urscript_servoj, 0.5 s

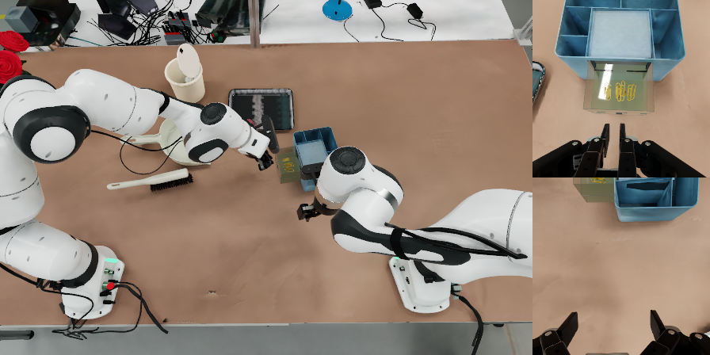R joints 39 -32 33 -161 24 131 42, 113 -196 186, 0 -1 -100, 19 -98 1, 88. L joints -24 31 -33 -124 21 170 10, 342 -47 104, 7 -41 -91, -98 -19 1, 16. Camera -192 -29 1141, 41 -1 -91, -2 -100 0
servoj([0.6881, -0.5556, 0.5783, -2.8124, 0.4178, 2.2843, 0.7376]) # right
rq_move(2) # right
servoj([-0.4259, 0.5409, -0.5703, -2.1568, 0.3604, 2.9758, 0.1776]) # left
rq_move(208) # left

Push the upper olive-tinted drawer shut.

rq_move(0) # right
servoj([-0.5591, 0.6374, -0.4634, -2.0580, 0.3724, 2.9964, 0.1686]) # left
rq_move(207) # left
